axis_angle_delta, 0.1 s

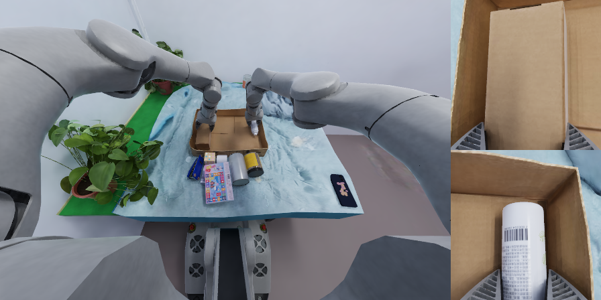R 714 -173 46, 36 -21 -91, -3 -98 22, 44. L 648 155 65, 27 25 -93, 3 -97 -25, 79. Base. Head 0 54. Camera 50 26 647, 59 -1 -80, 0 -100 1

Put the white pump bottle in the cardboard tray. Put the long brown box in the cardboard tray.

right position: 0.0 0.2 -0.1; rotation: 0.98 0.19 0.01 0.2; gripper: 4.0
left position: 0.1 0.0 0.0; rotation: 0.12 -0.85 0.51 0.1; gripper: 7.5
base: 0.0 0.0 0.0
